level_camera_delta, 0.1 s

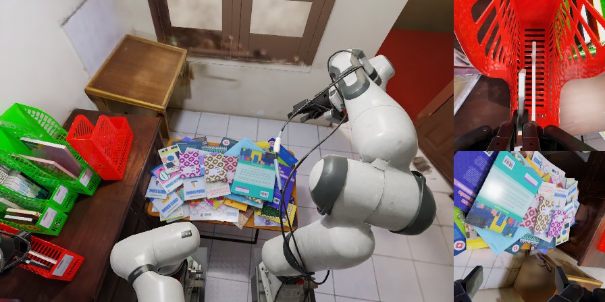R 284 726 641, -62 79 4, -76 -58 -29, 89. L -553 729 115, -12 99 2, 32 2 95, 8. Camera 1129, 1 83 55, 100 -1 0

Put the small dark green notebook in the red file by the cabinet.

R500500500500500500501 L496533505502498505492
